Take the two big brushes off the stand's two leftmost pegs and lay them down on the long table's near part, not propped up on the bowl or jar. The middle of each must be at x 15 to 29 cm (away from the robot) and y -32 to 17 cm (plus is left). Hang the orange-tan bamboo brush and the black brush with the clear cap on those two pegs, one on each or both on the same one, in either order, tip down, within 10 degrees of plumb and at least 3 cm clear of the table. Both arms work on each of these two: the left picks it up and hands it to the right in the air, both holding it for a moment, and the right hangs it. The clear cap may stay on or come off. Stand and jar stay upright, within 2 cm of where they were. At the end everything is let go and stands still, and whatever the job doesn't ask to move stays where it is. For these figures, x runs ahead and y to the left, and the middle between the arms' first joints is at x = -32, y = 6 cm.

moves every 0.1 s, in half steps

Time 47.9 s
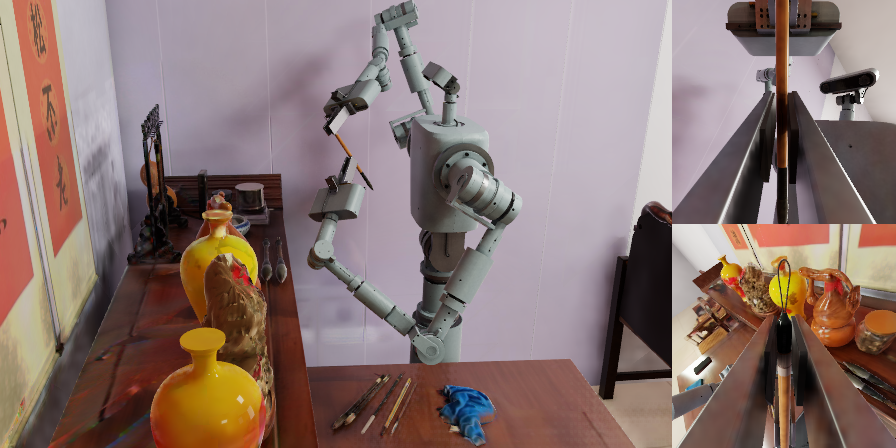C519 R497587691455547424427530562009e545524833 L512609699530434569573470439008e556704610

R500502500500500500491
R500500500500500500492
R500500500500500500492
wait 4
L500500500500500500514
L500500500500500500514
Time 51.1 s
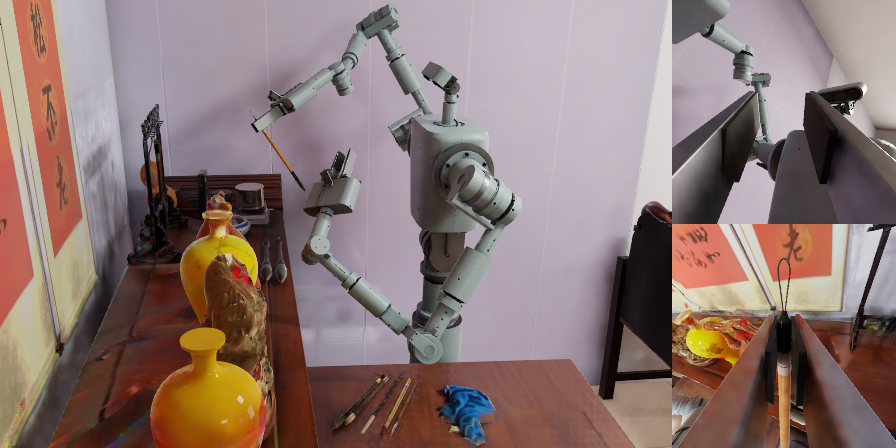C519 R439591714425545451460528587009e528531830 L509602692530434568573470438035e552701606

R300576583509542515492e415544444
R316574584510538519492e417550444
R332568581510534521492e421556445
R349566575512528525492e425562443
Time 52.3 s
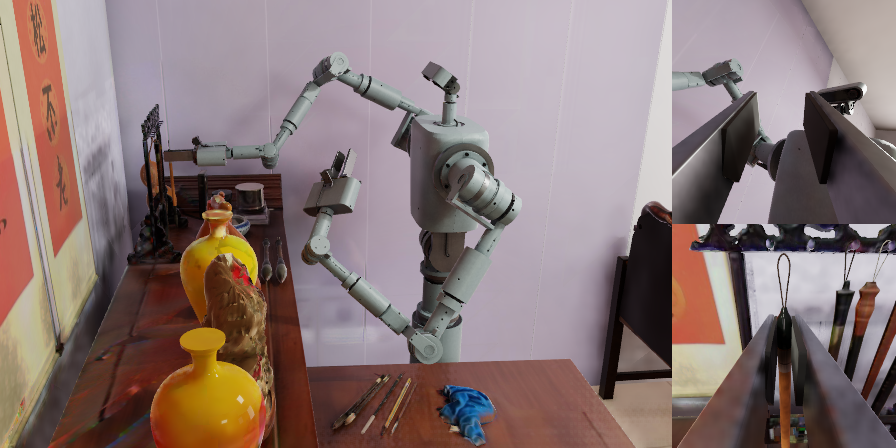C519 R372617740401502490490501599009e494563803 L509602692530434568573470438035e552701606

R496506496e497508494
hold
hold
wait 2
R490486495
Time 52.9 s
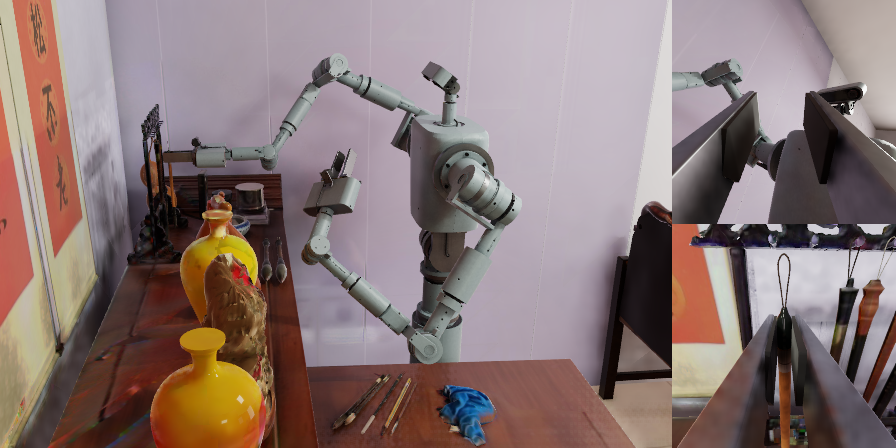C519 R371616740401501490490500599009e493563802 L509602692530434568573470438035e552701606

R481474492
R475474490
R473478490
R481488492
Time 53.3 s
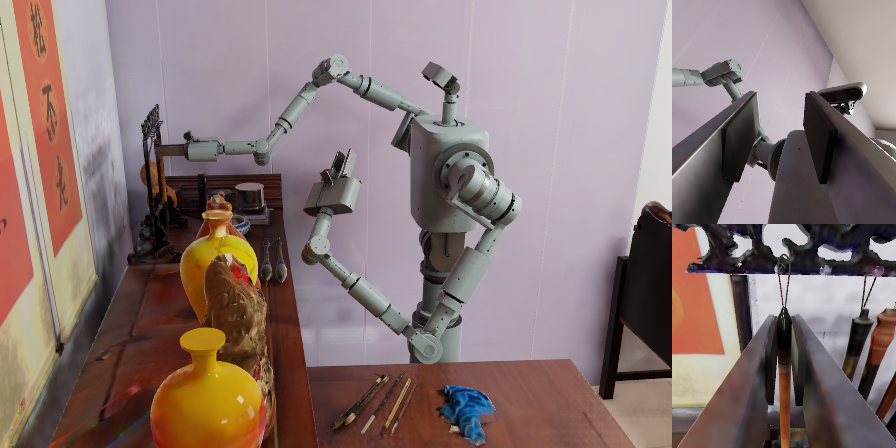C519 R366611738401501490490500599009e493564801 L509602692530434568573470438035e552701606

R492498497
R496500500
R496500500
R496500500
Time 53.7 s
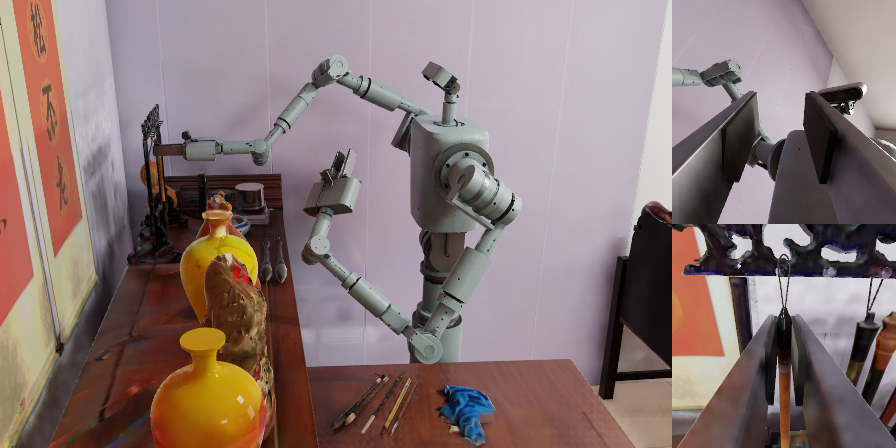C519 R365611738401501490490500599009e493564801 L509602692530434568573470438035e552701606

R496500498
R496500498
R494500497
R494500499
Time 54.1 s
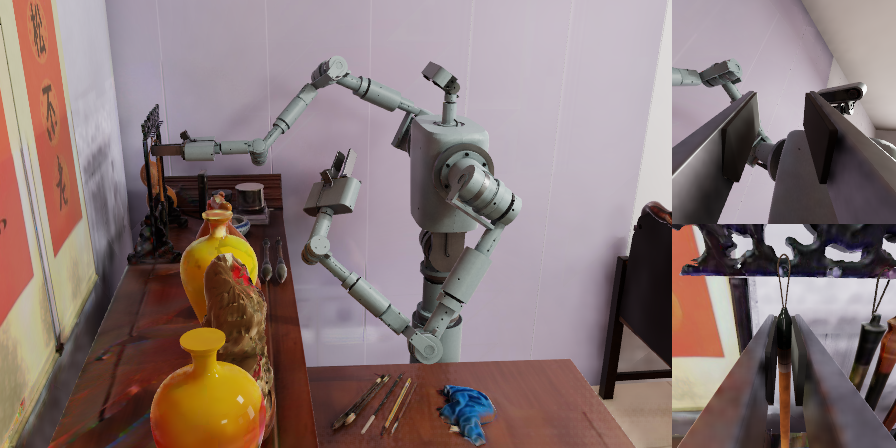C519 R364611737401501490490500599009e493565800 L509602692530434568573470438035e552701606

hold
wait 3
R498500500
R494500499
R494500499
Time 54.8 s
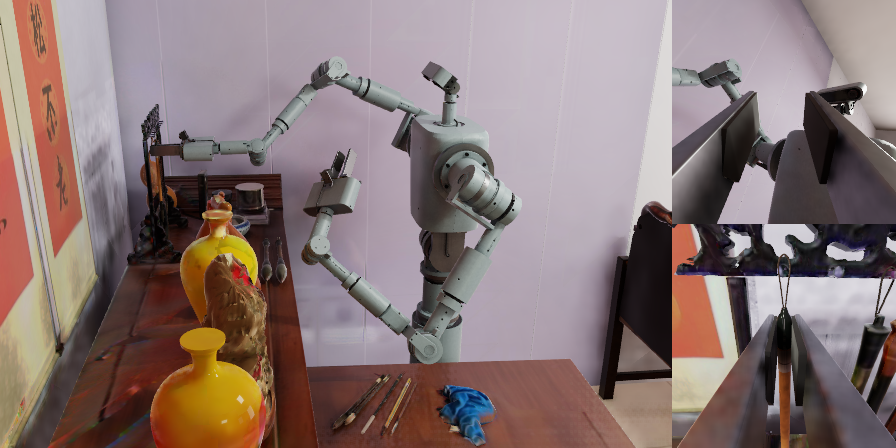C519 R363611737401501490490500599009e492566800 L509602692530434568573470438035e552701606

R496500498
R496500498
R496500500
R494500499
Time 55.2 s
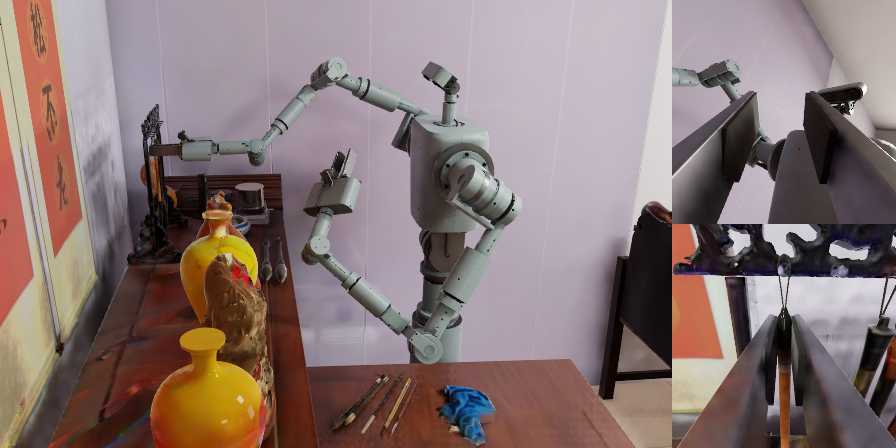C519 R362611737401501490490500599009e492566800 L509602692530434568573470438035e552701606

R496500500
R496500500
R496500500
R496500500
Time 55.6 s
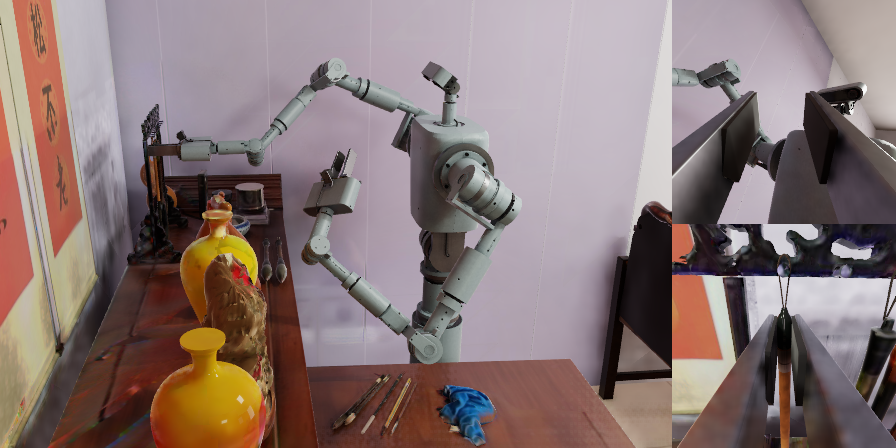C519 R361611737401501490490500599009e492567800 L509602692530434568573470438035e552701606

R494502499
R494500499
R496500498
R496500498
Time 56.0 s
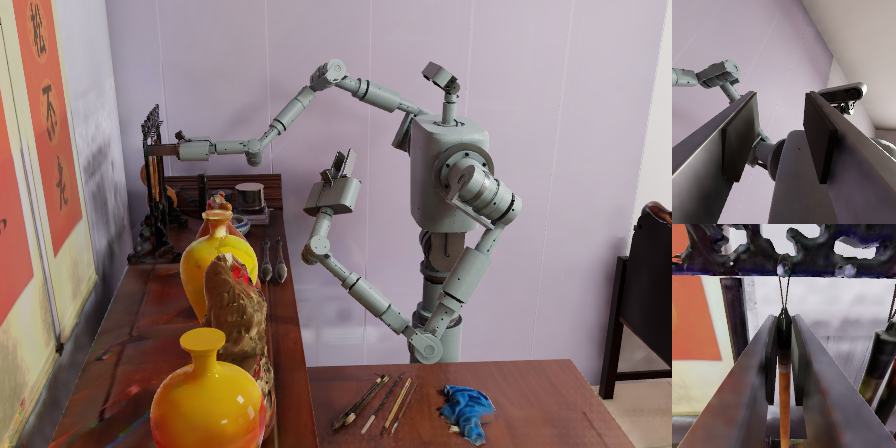C519 R360611737401501490490500599009e491567799 L509602692530434568573470438035e552701606

R496500500
hold
hold
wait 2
R500506500
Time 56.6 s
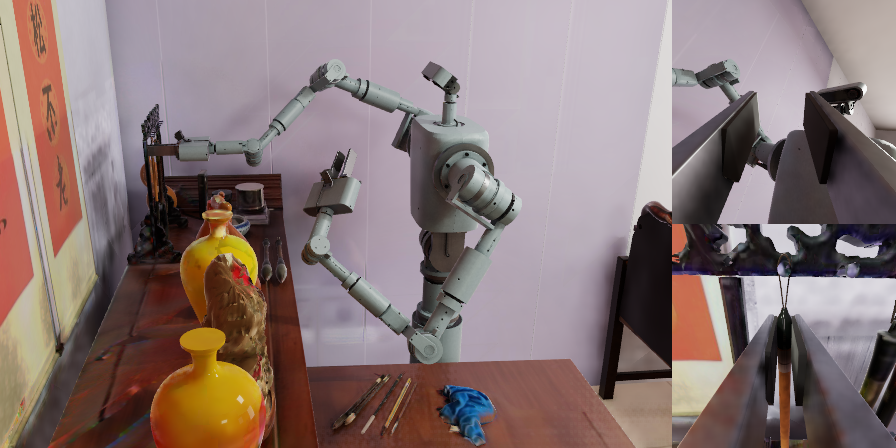C519 R360611737401501490490500599009e491568799 L509602692530434568573470438035e552701606

R500510500
R500506500500500500514
R500500500498500500512
hold
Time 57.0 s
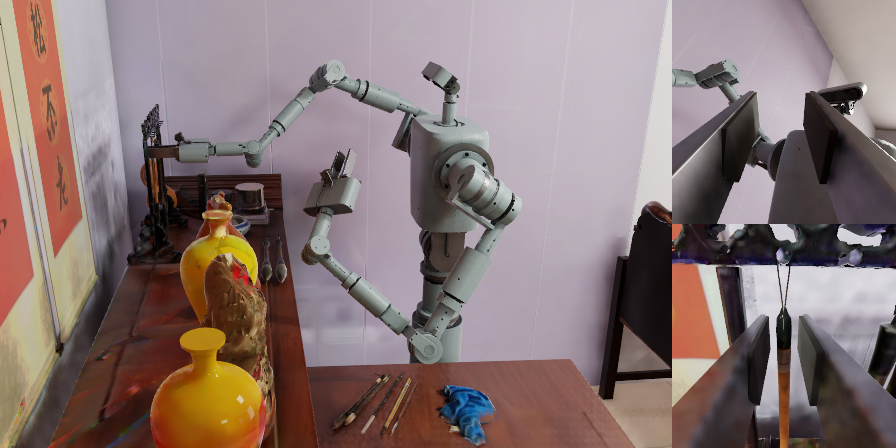C519 R360612737401501490490500599021e491568799 L509602692530434568573470438035e552701606

hold
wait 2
R508496501
R514490501
R536472503500500500509
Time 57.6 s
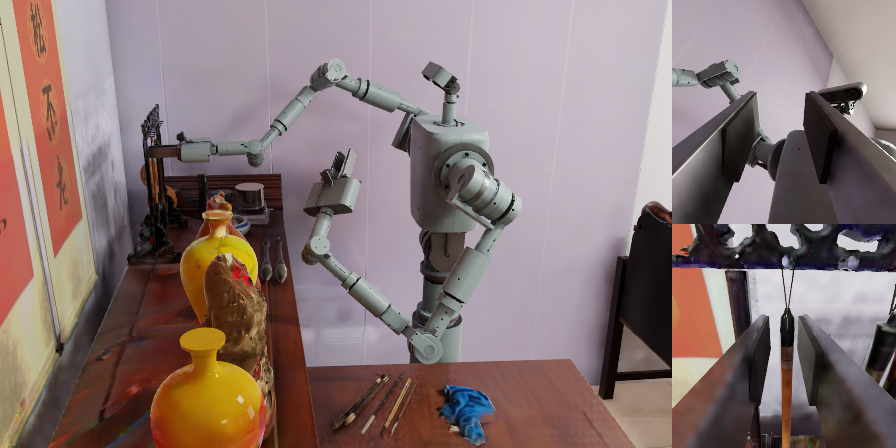C519 R363611737401501489489500599024e492566800 L509602692530434568573470438035e552701606

R556456507500500500509
R550460504500500500509
R540464504500500502506
R522482502
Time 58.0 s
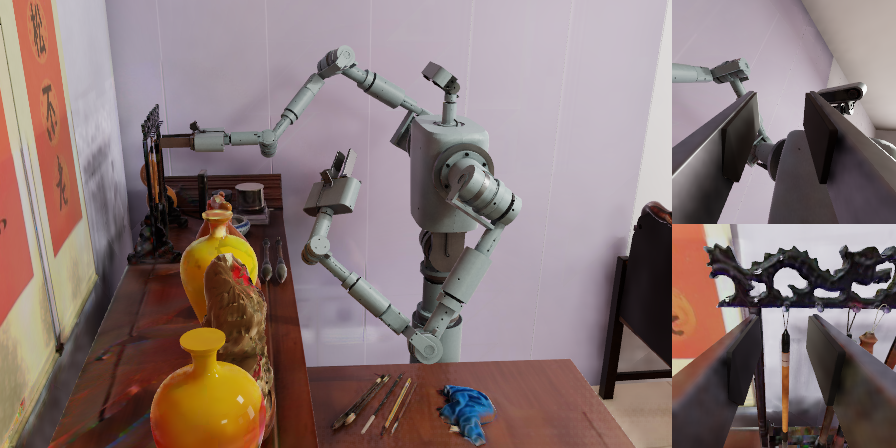C519 R372604738401500489489500599036e498557802 L509602692530434568573470438035e552701606

R506492501
hold
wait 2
L501510506496498502500e503500494
L504536518487492507500e508500483
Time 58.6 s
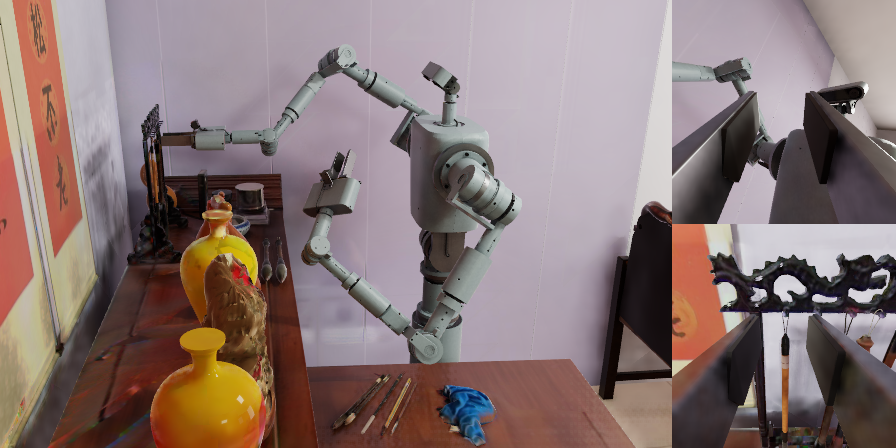C519 R372603738401500489489500599036e498556802 L508604692530435570574469440035e553701605

L507574531478486516500e517498467
L511614537468480523500e524498452
L511652539457478528500e534496439
L513684529449478534500e540492431
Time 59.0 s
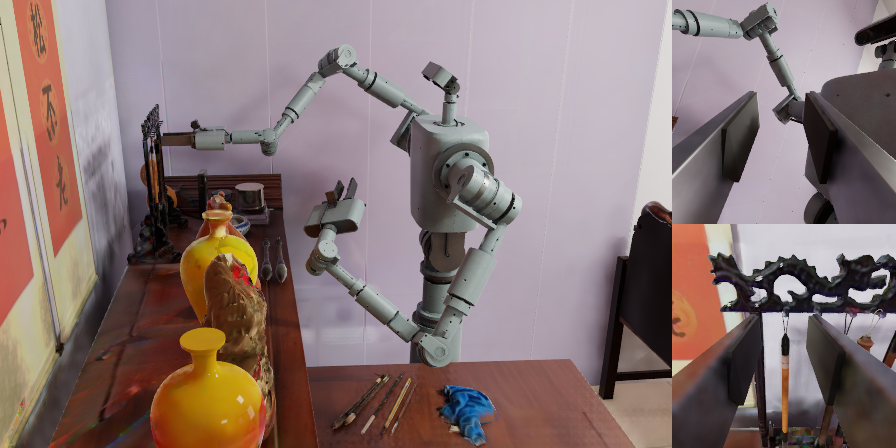C519 R372603738401500489489500599036e498556802 L510631700527463589587471461035e558700594

L517714510442480537500e547486422
L520736484436486540500e554480416
L522746454432492542500e553474418
L527744418432498542500e559468419
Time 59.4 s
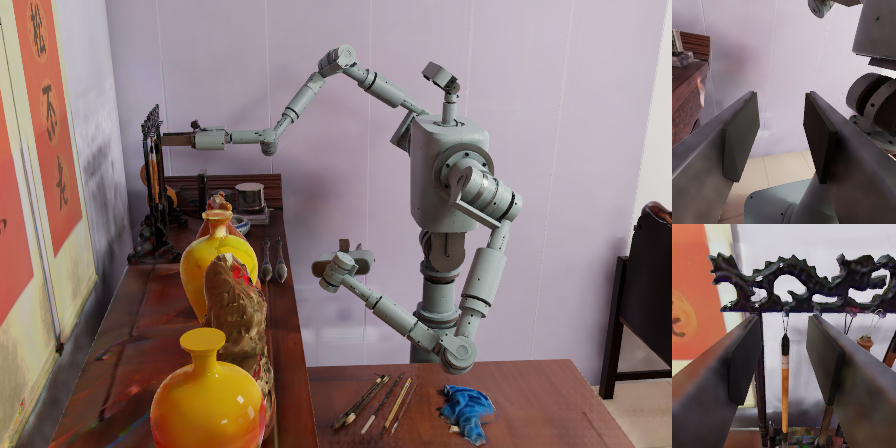C519 R372603738401500489489500599036e498556802 L515682695522517596597487480035e569695577

L534736385430504540500e564462417
L541716359431510536500e561458421
L542688341435516532500e558454431
L547660332439520527500e556452437
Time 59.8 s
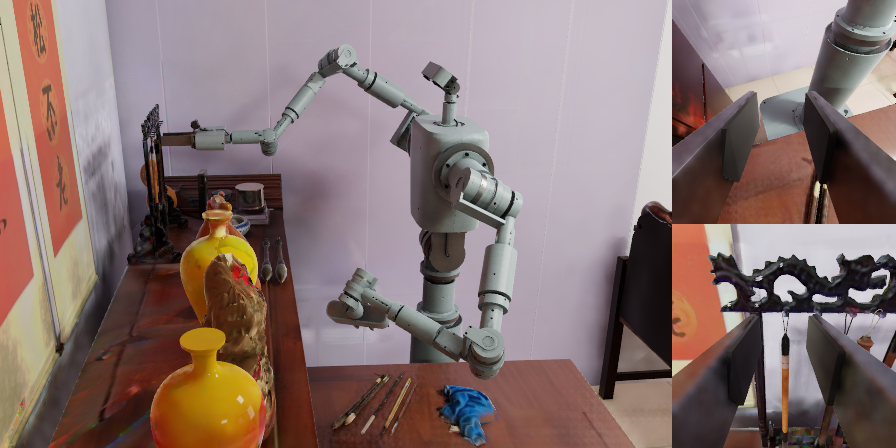C519 R372603738401500489489500599036e498556802 L523727664518567572596502473035e582686562

L545622337446520519500e549454446
L544594347450520516500e542458454
L537566373461518511500e535464465
L526542408473512506500e526474476
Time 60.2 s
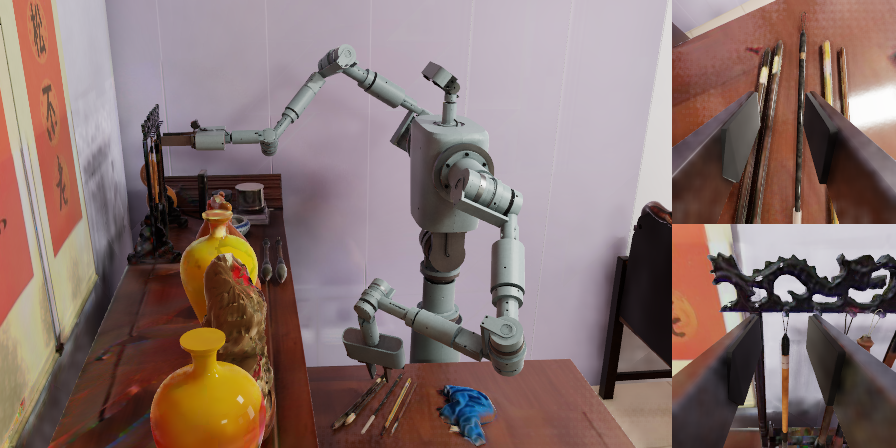C519 R372603738401500489489500599036e498556802 L532745634518588543591501460035e590678553

L515522447486506505500e515484485
L508506481494504501500e507494495
L502500496
hold
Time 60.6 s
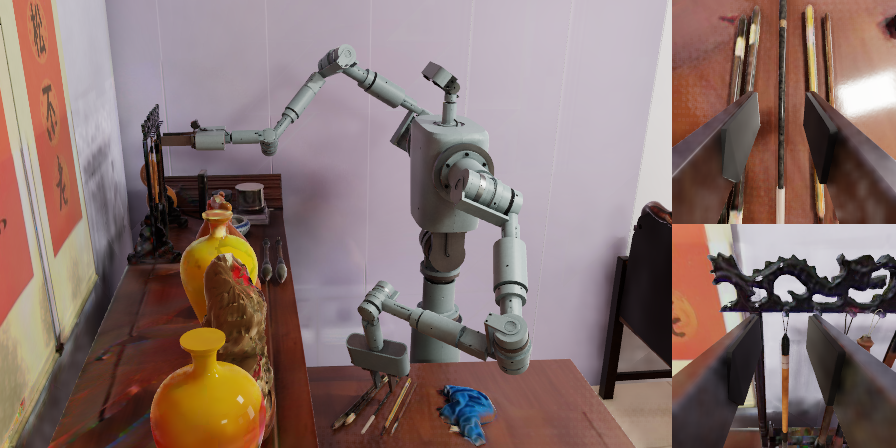C519 R372603738401500489489500599036e498556802 L533747629519591538590499457035e592676552

hold
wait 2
L500506500494500503494
L500512498487500507494
L500520500481502510487
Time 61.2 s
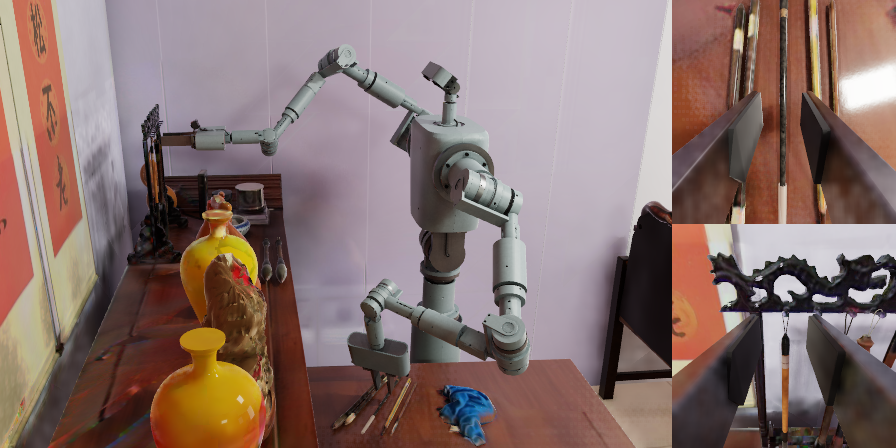C519 R372603738401500489489500599036e498556802 L533749628515594531590500457026e591678552

L500526500477504512489
L502524504488502505500
L502524504e509520517
L500522500e515516515
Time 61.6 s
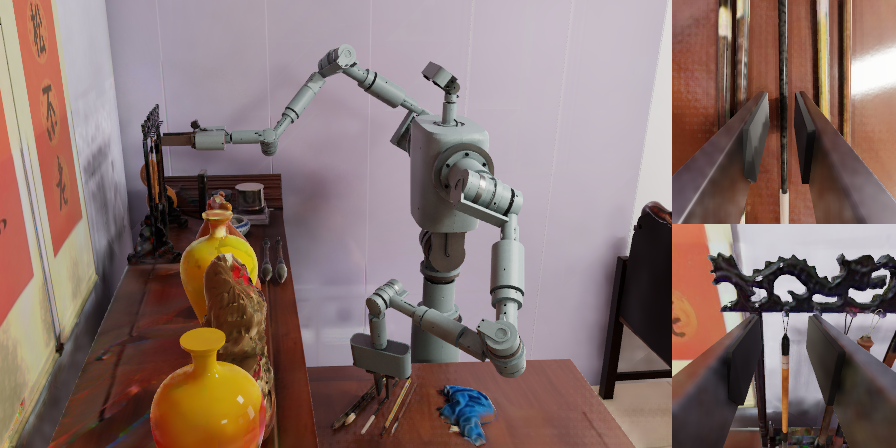C519 R372603738401500489489500599036e498556802 L533754629512596524590500456020e591681555

L502520502
L500514500
L500510500
L502504500500500502480
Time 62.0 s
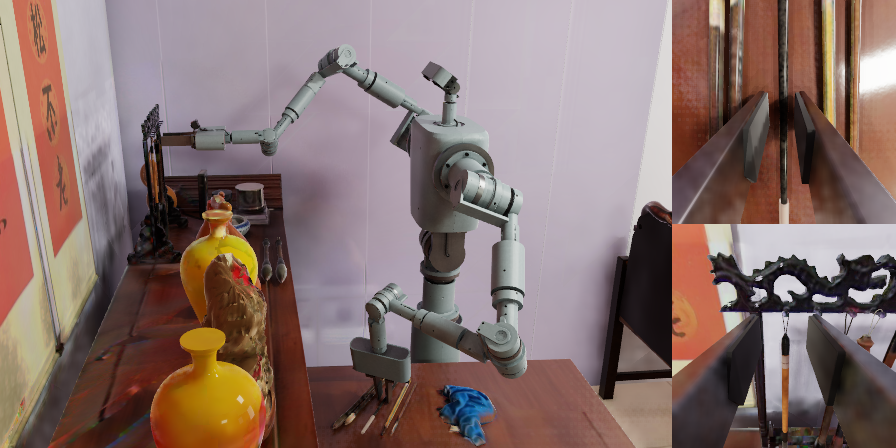C519 R372603738401500489489500599036e498556802 L533757629512596524590500456013e592682557

L500502500500500502480
L500500500500500500494
L500500500500500500494
L500500500500500500494
L500492500
L500484500
L498462498504500498494e500500502
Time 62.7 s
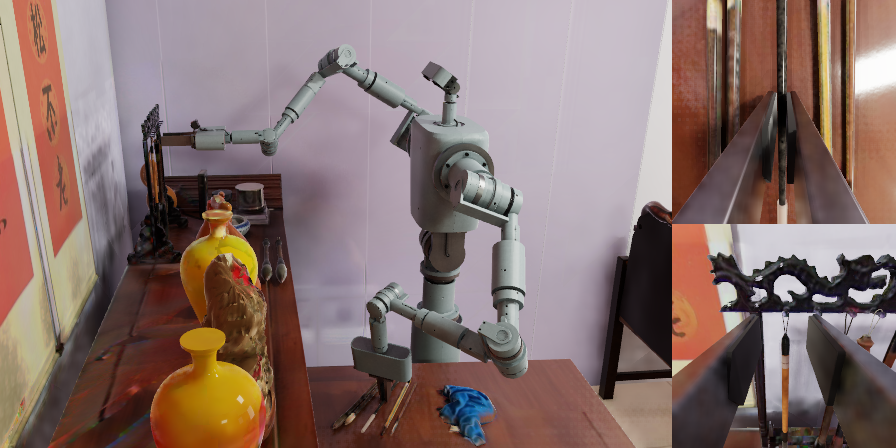C519 R372603738401500489489500599036e498556802 L533755629512596524590500456006e592682556

L494442495509500495494e496496498
L489424493517500491494
L485412489523500490494
L487432487517500493494
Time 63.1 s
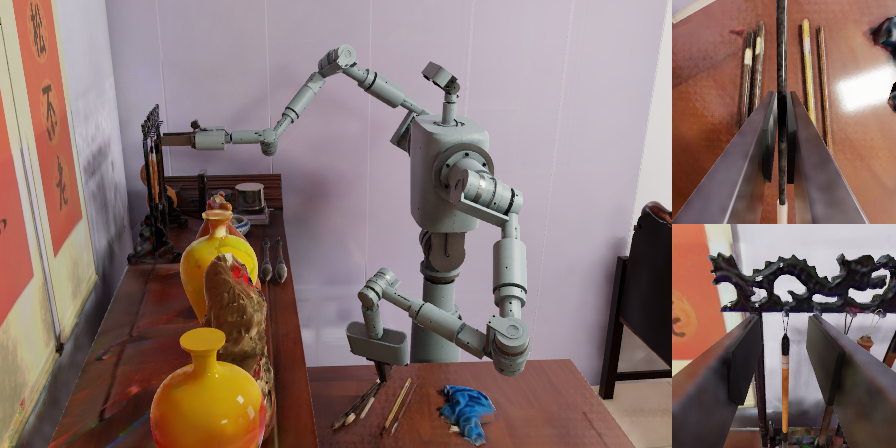C519 R372603738401500489489500599036e498556802 L532739628518591536589500455006e591679554

L489454489510500495494
L494478495506500499494
L496494500
hold
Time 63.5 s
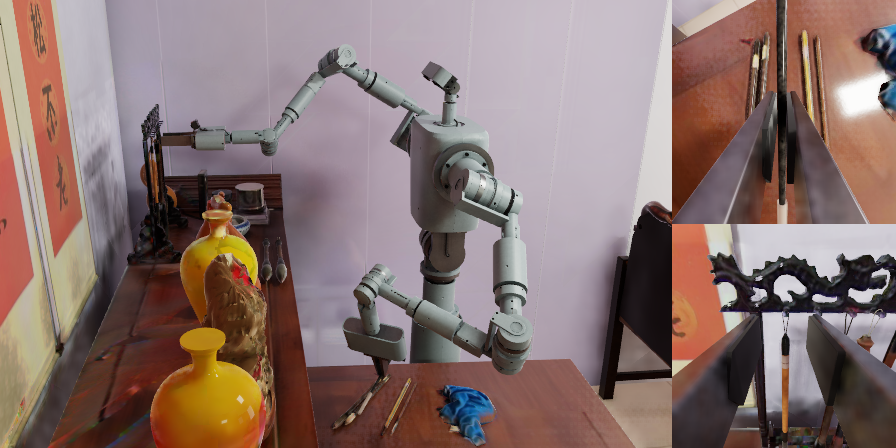C519 R372603738401500489489500599036e498556802 L531734627519590539589500455006e589677552

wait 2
L497496512504498498494e498504504
L492486545514494495494e489514511
L486470589527490492494e480526524
L481450625537488489494e471536536
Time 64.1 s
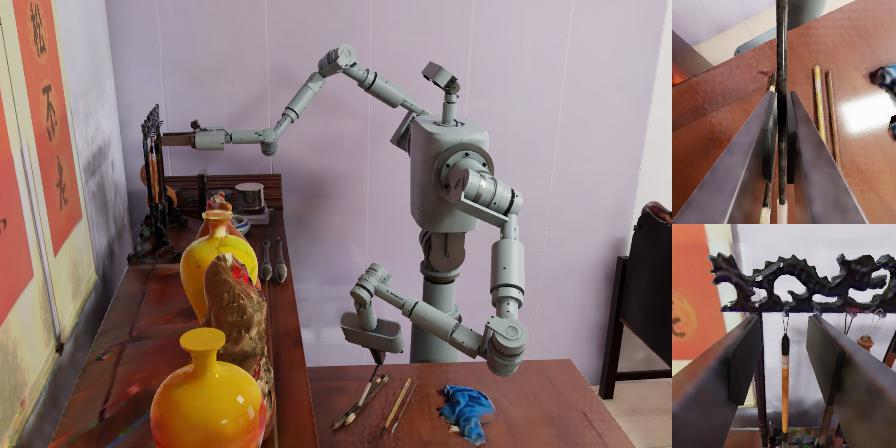C519 R372603738401500489489500599036e498556802 L530730641521582553591502460006e587681556

L474422656550486484494e462546549
L473392672558484477494e454550560
L474358680565484472494e450552570
L475330666567488466494e447550578
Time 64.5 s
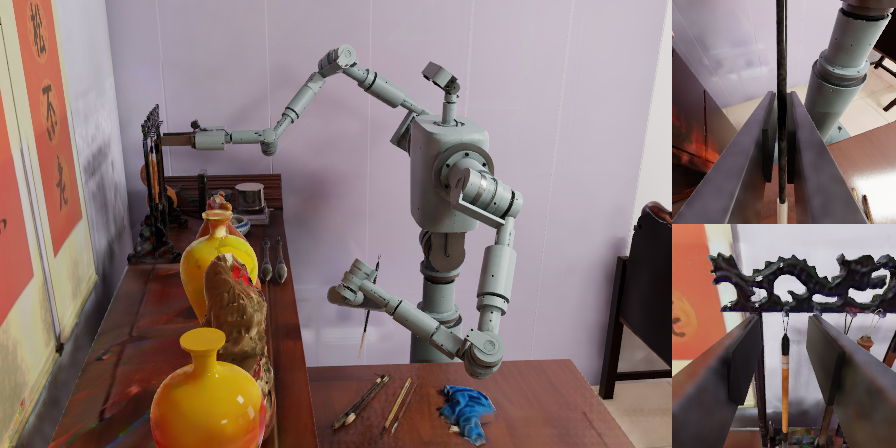C519 R372603738401500489489500599036e498556802 L524704677525546585596499472006e578691569

L477304649568494460494e444548587
L477278626570498454494e441544595
L478270592571504452494e447536596
L479274558567510452494e451530594
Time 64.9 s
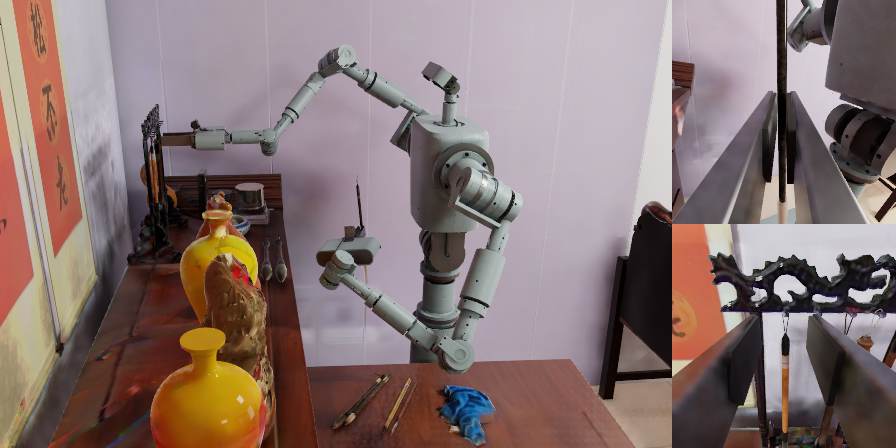C519 R372603738401500489489500599036e498556802 L519657701531487594592480467006e566700588

L477288530560516453494e454522592
L477310506554518459494e460516587
L477340488547520464494e467512575
L480374480539520469494e474506564
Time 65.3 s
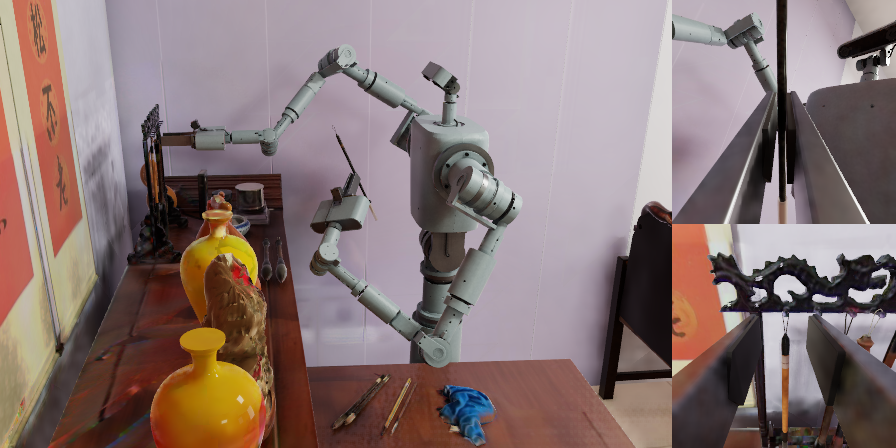C519 R372603738401500489489500599036e498556802 L514619702531444577579470446006e559703604

L482410482526516476494e482504547
L489450487515508487494e492502527
L496484496506502497494e497500510
hold
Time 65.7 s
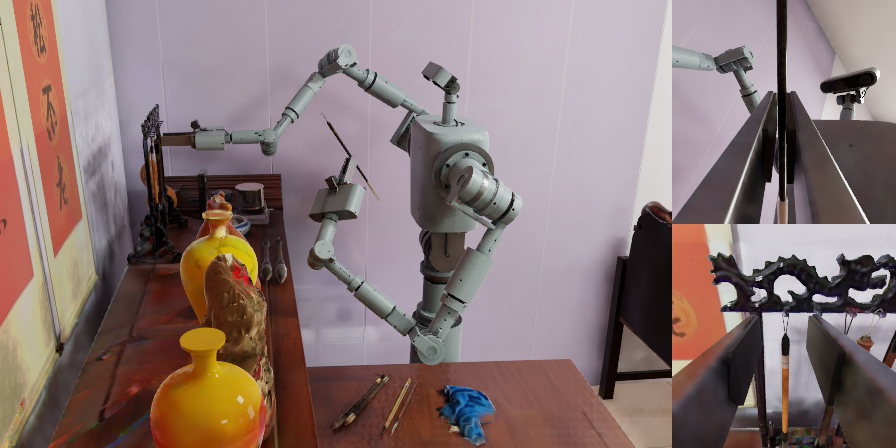C519 R372603738401500489489500599036e499556802 L512609699530434569573470439006e556704610

hold
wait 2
R504500500500500496500e504494504
R516502501497500490500e511482515
R538500497492498479500e524466528
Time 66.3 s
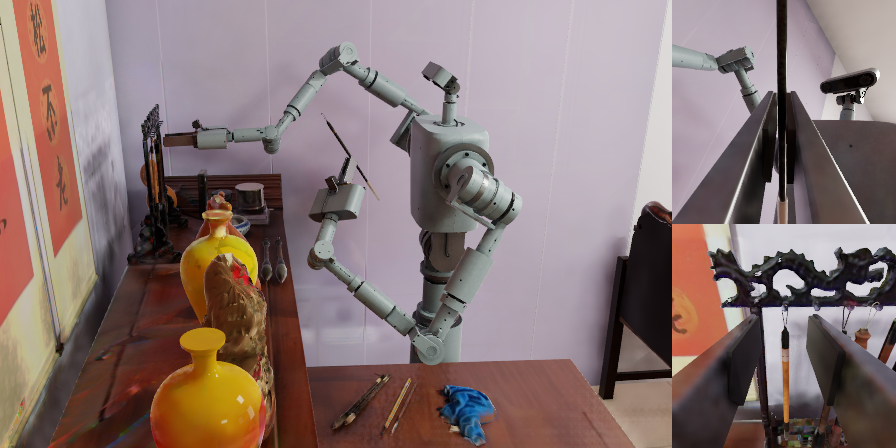C519 R375604738401506489490503599036e500553805 L512609699530434569573470439006e556704610

R563498488491494471500e536452543
R591486470487488469500e548444552
R627476447485480465500e561436562
R663462424485472465500e572434569
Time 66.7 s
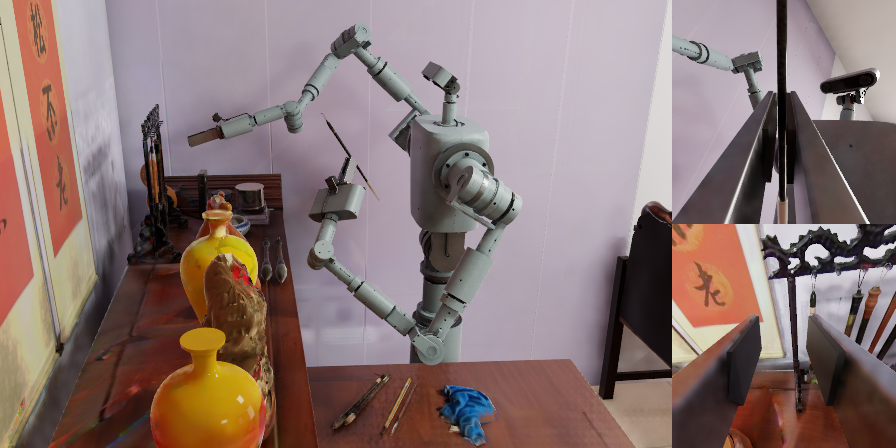C519 R398602729408530476480516597036e511542816 L512609699530434569573470439006e556704610

R693450409487464467500e580438571
R728438400489454471500e590442574
R746436403492450479500e592452572
R756434416493450485500e592460568
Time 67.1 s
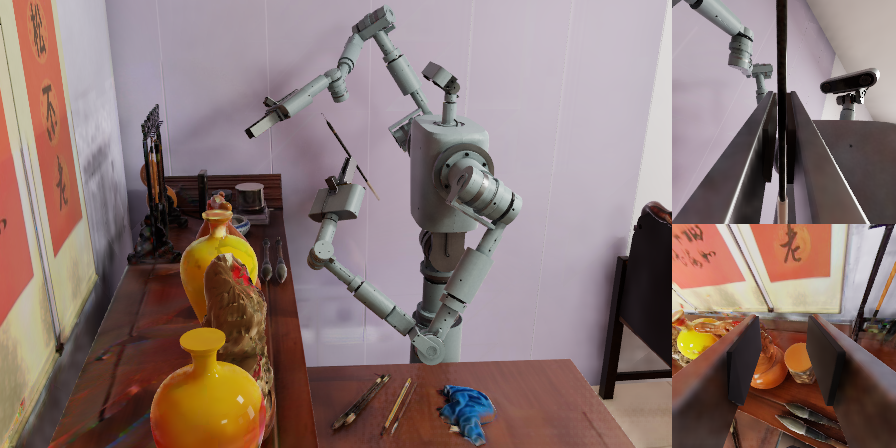C519 R448591708430545445453529584036e529530831 L512609699530434569573470439006e556704610

R753444434495450491500e589470564
R731458456498454496500e581478557
R691472475500462500500e568486546
R646482487500472502500e551492535
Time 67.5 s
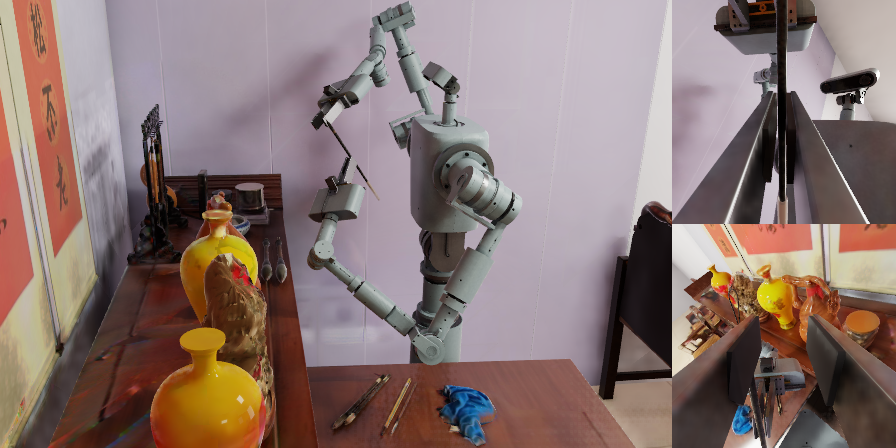C519 R494584699452546426431532565036e544526841 L512609699530434569573470439006e556704610

R583490495500484502500e530496521
R528494497e511498507
R504498500
hold
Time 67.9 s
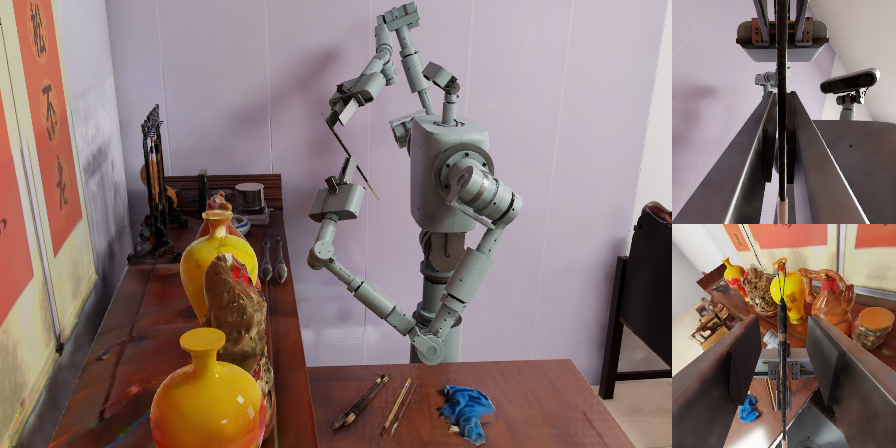C519 R501583699455546423427531561036e547526843 L512609699530434569573470439006e556704610

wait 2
R498502496
R497504492
R491504485500500500490
R488506481500500500490
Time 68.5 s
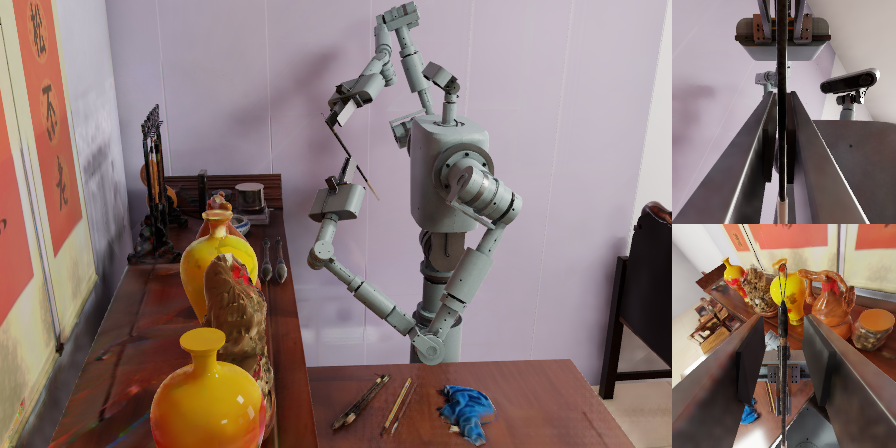C519 R499584697455546423427531561028e547525841 L512609699530434569573470439006e556704610

R486510481500500500493
R488512481e502492472
R489512483e506492474
R487510487
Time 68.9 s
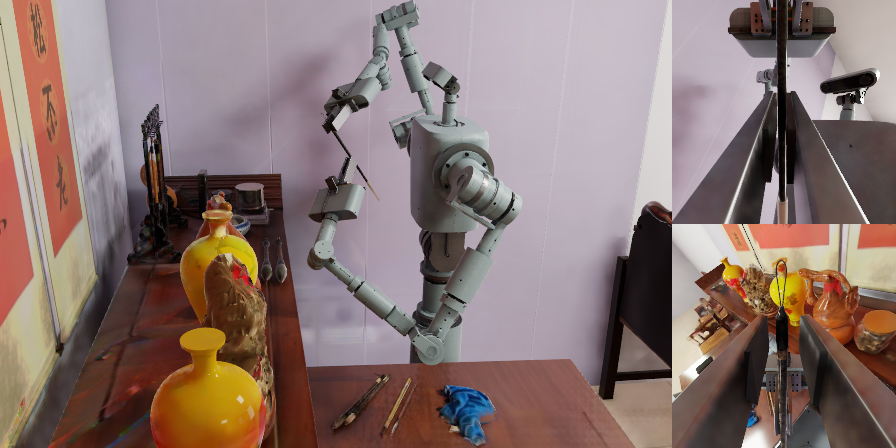C519 R497586693455546423427531561023e546524836 L512609699530434569573470439006e556704610

R493508489
R495506491
R496502496500500500477
R500502500500500500477
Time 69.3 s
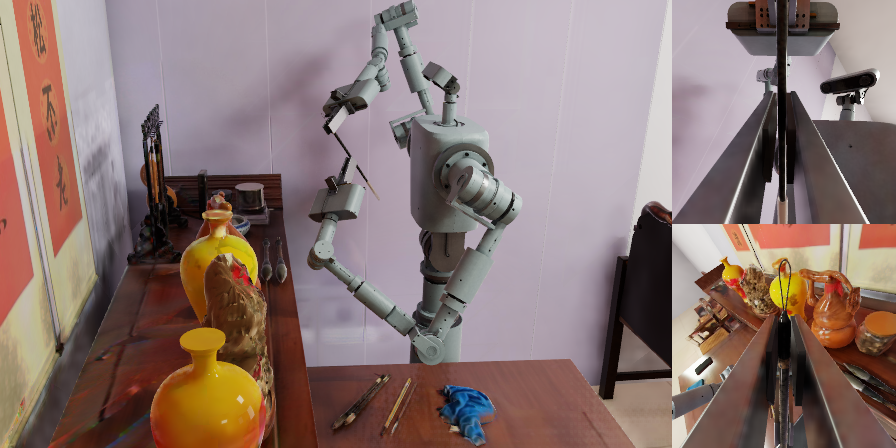C519 R496586692455546423427531561008e545524834 L512609699530434569573469439006e556704610

R500502500500500498492
R500500500500500498493
R500500500500500500493e508496497
hold
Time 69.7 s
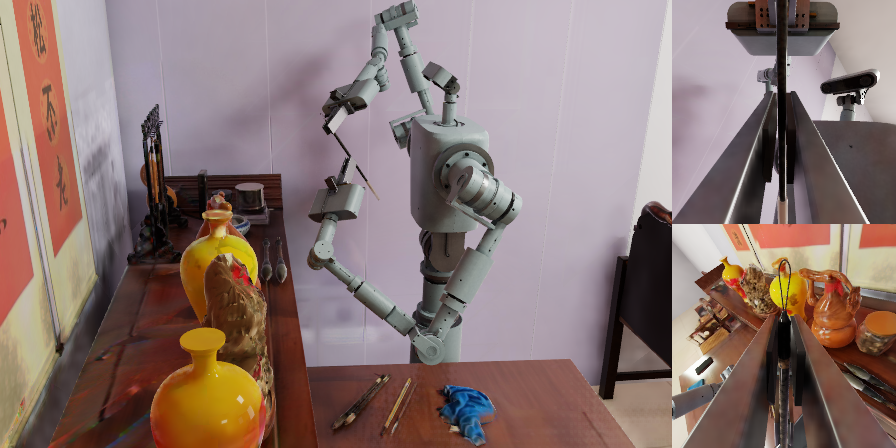C519 R496587692455546423427531561008e545524834 L512609699530434569573469439006e556704610

hold
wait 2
L500500500500500500516
L500500500500500500516
L500500500500500500507
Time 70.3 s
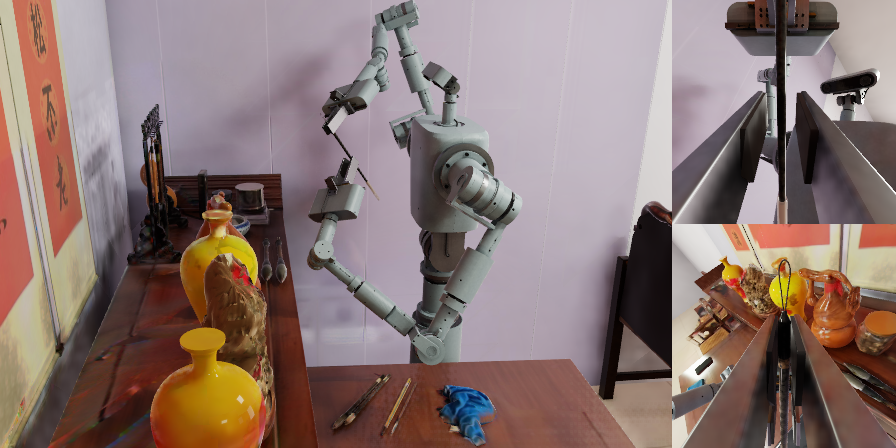C519 R496587692455546423427531561008e546524834 L512609699530434569573469439022e556704610

hold
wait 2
R505492509 L497492492
R511482517 L493486483
R518468528 L490478475500500500510
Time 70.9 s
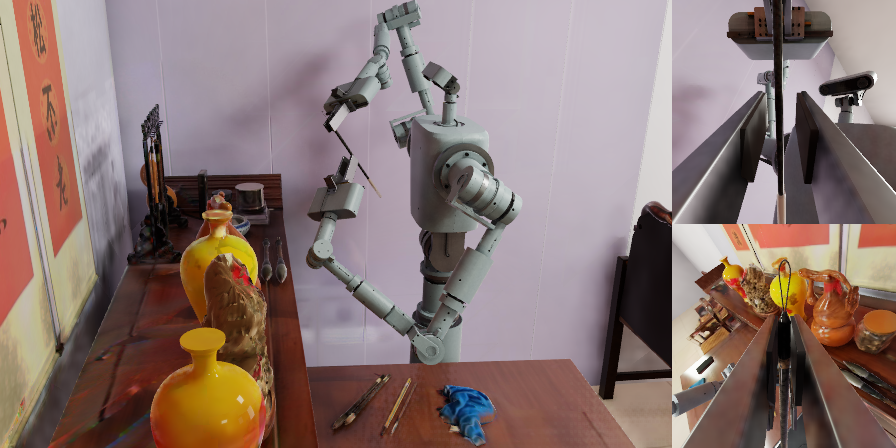C519 R497585694455546423427531561008e548524837 L511607697530434568573470439025e555703609

R523460536 L485470467500500500510
R519464530 L487474471500500500507
R512474521 L492482481
R507486511 L495492490
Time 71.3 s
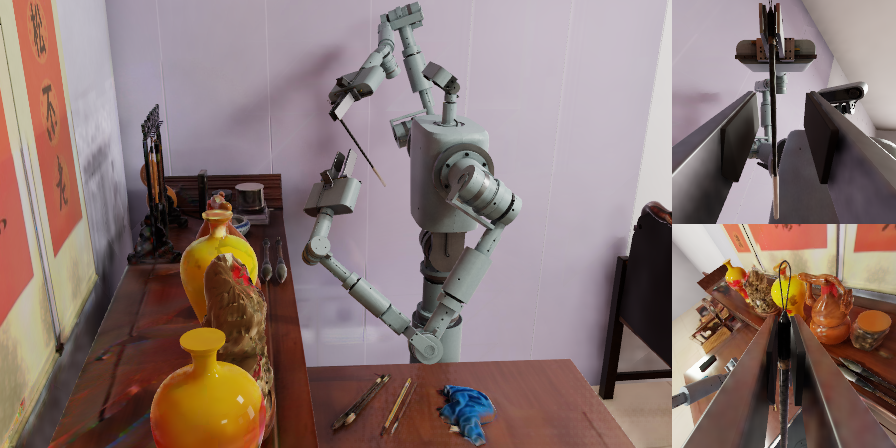C519 R501578700455546423427531561008e551525844 L509603692530434568573470439036e553701606

R502496502e512496501
Re512496497
hold
hold
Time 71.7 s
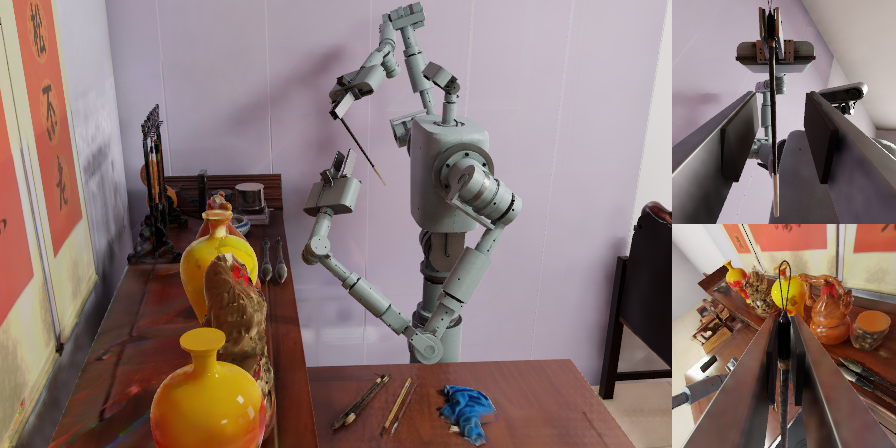C519 R501578700455546423427531561008e552525845 L509603692530434568573470439036e552701606

hold
R490502501500502500493e498500496
R459506504500510498493e489500491
R421512513500518498493e473502484
R382522522500524498493e458506478
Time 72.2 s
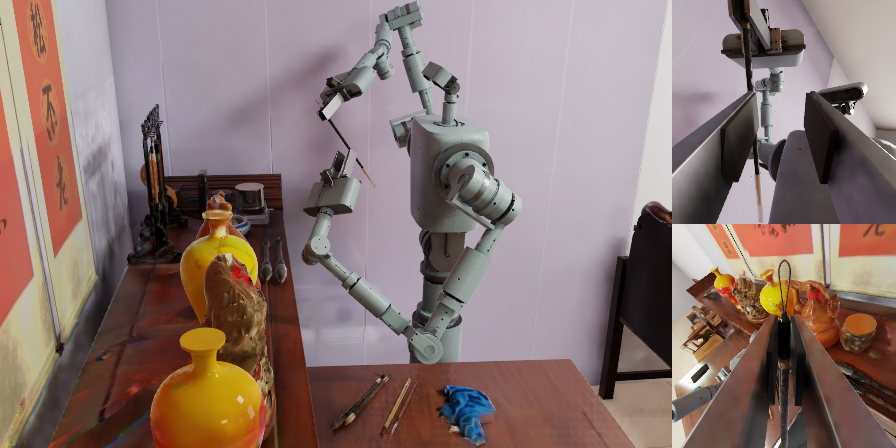C519 R492579701450546426432531566008e550525843 L509603692530434568573470439036e552701606

R347532532500532496493e445510469
R325544545502536498493e435514462
R304556561504540502493e426520457
R294568576506544505493e420526453
